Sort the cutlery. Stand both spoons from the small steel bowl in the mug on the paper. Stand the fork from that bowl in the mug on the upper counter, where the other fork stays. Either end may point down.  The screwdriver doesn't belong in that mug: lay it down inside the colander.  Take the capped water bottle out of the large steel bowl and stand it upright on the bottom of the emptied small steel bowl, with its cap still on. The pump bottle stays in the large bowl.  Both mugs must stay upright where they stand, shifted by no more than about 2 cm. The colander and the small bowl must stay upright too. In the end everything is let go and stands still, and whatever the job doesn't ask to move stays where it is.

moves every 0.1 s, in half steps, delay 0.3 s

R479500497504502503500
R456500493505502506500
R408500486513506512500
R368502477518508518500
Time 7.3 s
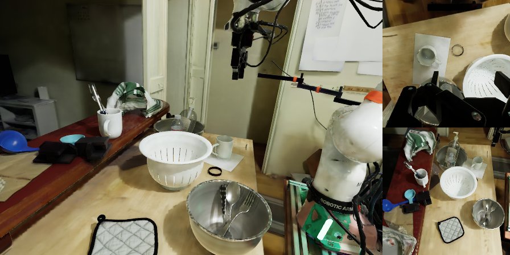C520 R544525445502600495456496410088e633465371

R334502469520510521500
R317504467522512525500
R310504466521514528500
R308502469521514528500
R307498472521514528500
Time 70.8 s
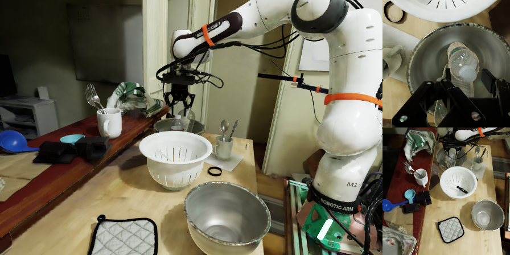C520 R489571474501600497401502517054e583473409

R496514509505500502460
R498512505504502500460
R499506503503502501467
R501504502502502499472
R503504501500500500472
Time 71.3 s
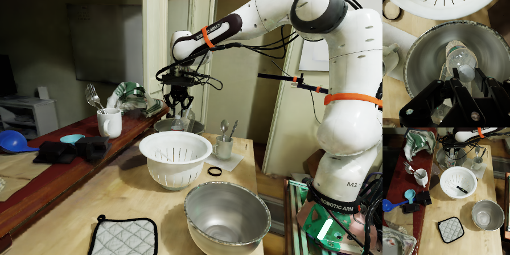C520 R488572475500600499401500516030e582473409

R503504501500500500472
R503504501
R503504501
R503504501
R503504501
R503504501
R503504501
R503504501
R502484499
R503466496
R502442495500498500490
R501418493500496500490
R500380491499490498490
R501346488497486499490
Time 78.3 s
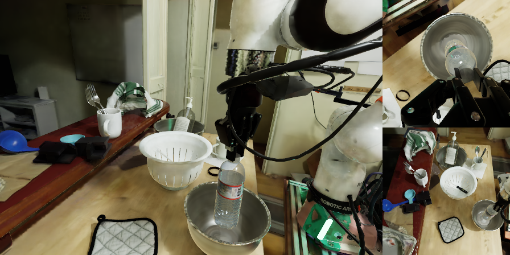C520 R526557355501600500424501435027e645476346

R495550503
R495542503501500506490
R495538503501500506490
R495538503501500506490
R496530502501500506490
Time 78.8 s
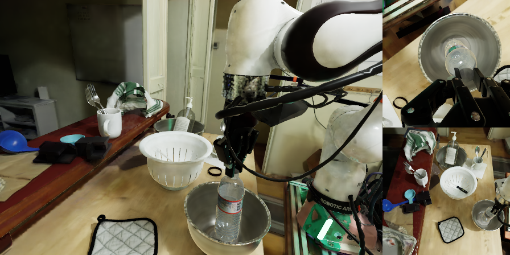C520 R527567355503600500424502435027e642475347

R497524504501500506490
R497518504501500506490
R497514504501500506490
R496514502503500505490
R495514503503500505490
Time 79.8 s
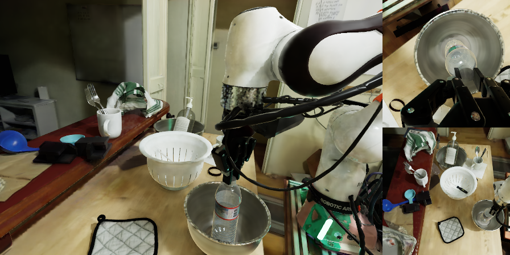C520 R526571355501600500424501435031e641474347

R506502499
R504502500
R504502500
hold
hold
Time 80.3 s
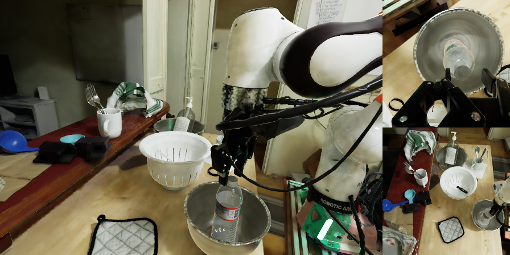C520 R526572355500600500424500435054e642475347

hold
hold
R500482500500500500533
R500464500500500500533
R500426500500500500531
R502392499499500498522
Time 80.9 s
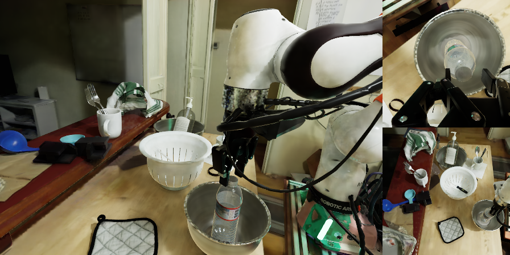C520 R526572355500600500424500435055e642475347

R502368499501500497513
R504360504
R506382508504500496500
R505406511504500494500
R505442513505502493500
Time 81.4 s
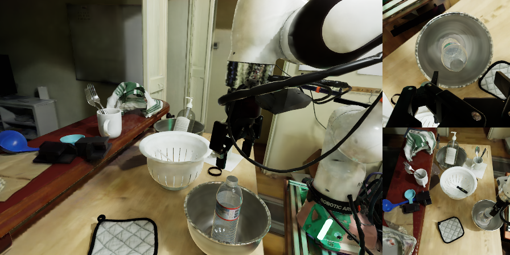C520 R525559354498600498424497435088e646477346

R504468516505502493500
R505482518505504493500
R505488518505504493500
R505488518505504493500
R505488518505504493500
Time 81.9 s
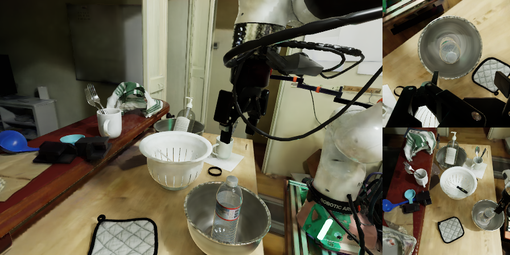C520 R526546353497600498425496434088e648478346

R501490515504504494500
R498492510502504495500
R496496504
hold
hold
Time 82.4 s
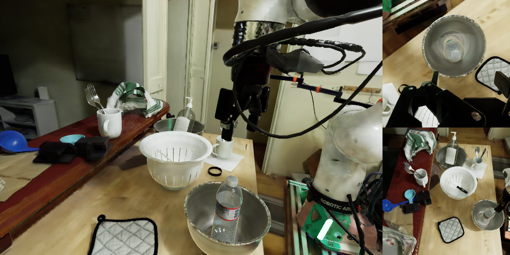C520 R527545355499600500425499434088e647478346

hold
hold
hold
hold
hold
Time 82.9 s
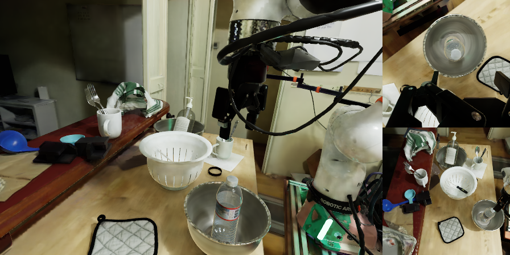C520 R526544355500600500424500435088e645476347

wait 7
R502504499
R502504499
R503504501
hold
hold
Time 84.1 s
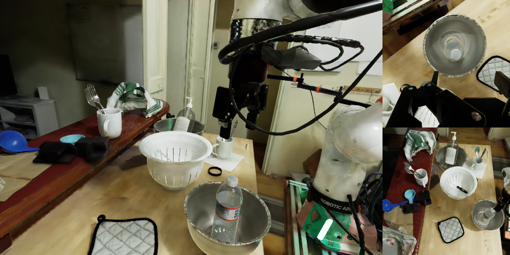C520 R526544355500600500424500435088e645477346

hold
hold
hold
hold
hold
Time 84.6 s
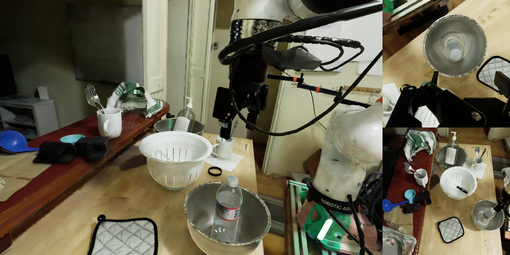C520 R526544355500600500424500435088e645477346

done
